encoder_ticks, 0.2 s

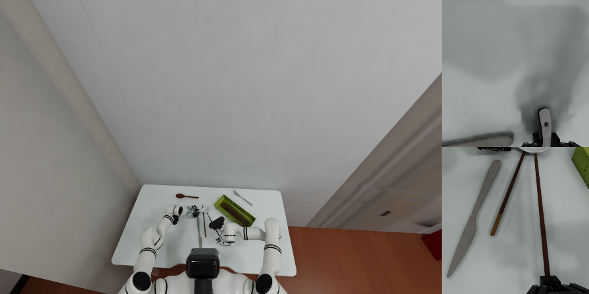R joints 60 94 -155 -97 50 65 60, 312 -58 52, 22 14 -97, 51 -86 -1, 6. L joints -56 -108 112 29 -64 -44 -114, 509 117 16, 37 -28 -88, 91 29 29, 15. Camera -73 -64 1306, 70 1 -72, 1 -100 0
2732,3113,290,946,2615,2792,2731,6,1413,815,3318,2376,1322,1551,752,15

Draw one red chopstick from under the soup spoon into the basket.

2729,3006,316,925,2698,2758,2615,0,1413,815,3318,2376,1322,1551,752,9
